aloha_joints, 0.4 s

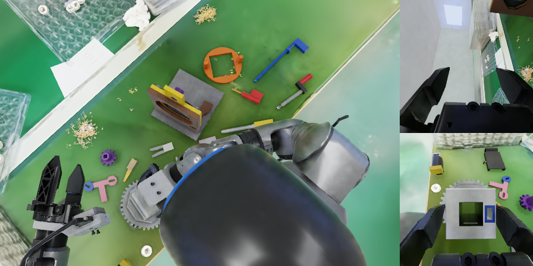R joints -24 -15 54 -17 6 41 24, 155 105 67, 10 81 -58, 99 -14 -2, 73. L joints -4 62 8 -2 25 -51 -6, 281 148 230, 64 -76 -9, -12 2 -99, 75. Camera 91 14 765, 14 -13 -98, -69 -72 0
[-0.072, 1.075, 0.147, -0.028, 0.438, -0.895, -0.107, 0.92, -0.421, -0.256, 0.939, -0.303, 0.097, 0.717, 0.420, 0.89]

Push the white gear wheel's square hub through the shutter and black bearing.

[-0.072, 1.075, 0.147, -0.028, 0.438, -0.895, -0.107, 0.94, -0.422, -0.255, 0.939, -0.292, 0.094, 0.692, 0.416, 0.23]
